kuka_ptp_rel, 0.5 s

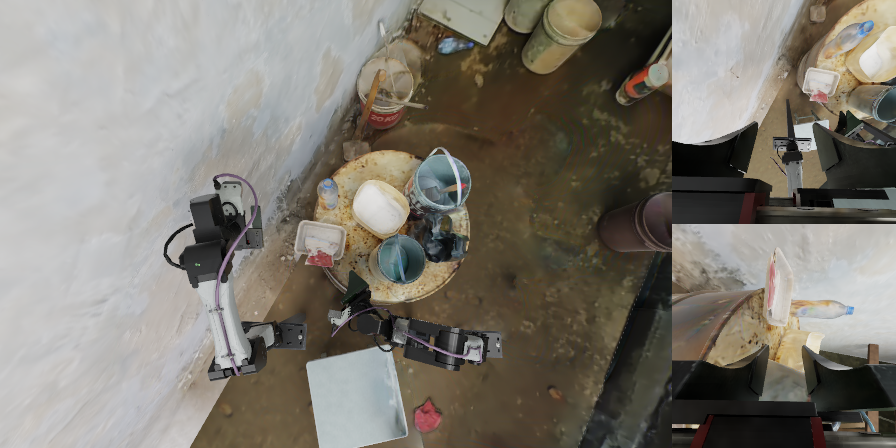R joints 80 124 36 63 35 -62, 189 66 106, 69 63 -35, 41 6 91, 52. L joints 12 86 110 -86 5 9, 280 361 418, 48 1 -87, 3 -100 0, 87. Camera 137 113 1317, 19 1 -98, 4 -100 0

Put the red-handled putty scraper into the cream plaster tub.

R: PTP_REL {A1 0.03, A2 0.28, A3 0.05, A4 0.30, A5 -0.01, A6 -0.25}
R: GRIP(50.6)
